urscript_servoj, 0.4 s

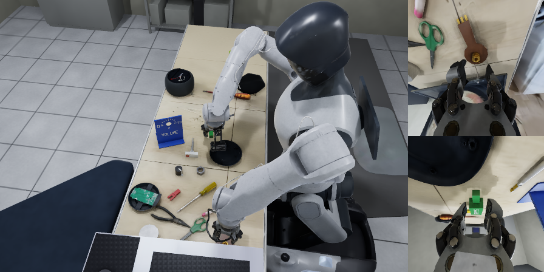R joints 37 -86 -43 -95 8 -25 71, 388 -106 48, 10 -36 -93, 97 24 1, 44. L joints -83 -59 113 -124 54 -33 9, 266 414 87, 0 2 -100, -98 21 1, 41. Camera 291 835 1122, 9 -64 -76, -99 -15 1
servoj([0.6394, -1.4978, -0.7455, -1.6587, 0.1428, -0.4417, 1.2328]) # right
rq_move(162) # right
servoj([-1.4562, -1.0248, 1.9736, -2.1613, 0.9378, -0.5786, 0.1519]) # left
rq_move(169) # left

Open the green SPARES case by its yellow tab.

servoj([0.6293, -1.5221, -0.8111, -1.6490, 0.1206, -0.4314, 1.1598]) # right
rq_move(161) # right
rq_move(166) # left
